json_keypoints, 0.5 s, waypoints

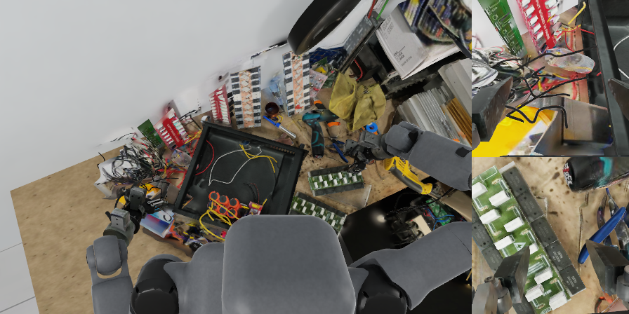R 418 -317 84, 6 28 -96, 98 -21 -1, 57. L 298 338 183, 80 -20 -57, -25 -97 -2, 88. Camera 38 56 1267, 31 2 -95, 3 -100 -1
{"right": {"points": [411.7, -351.7, 198.9, 380.6, -309.5, 84.3, 455.9, -325.5, 83.9]}, "left": {"points": [202.7, 362.0, 251.5, 284.7, 286.0, 181.8, 311.8, 390.8, 183.6]}}

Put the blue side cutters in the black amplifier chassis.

{"right": {"points": [484.8, -352.2, 189.2, 482.9, -304.4, 74.0, 532.1, -352.0, 73.8]}}
